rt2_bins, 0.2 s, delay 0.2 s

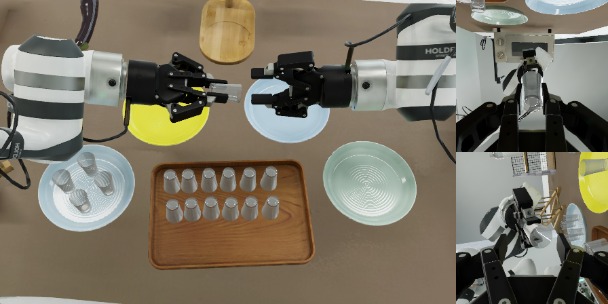R 486 -29 189, -3 100 -7, -13 -8 -99, 62. L 476 31 184, 10 -97 -20, 99 10 0, 27. Camera -16 3 850, 49 1 -87, 6 -100 2

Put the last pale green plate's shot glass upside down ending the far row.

0 132 110 132 113 145 119 75 118 110 123 157 132 129 255
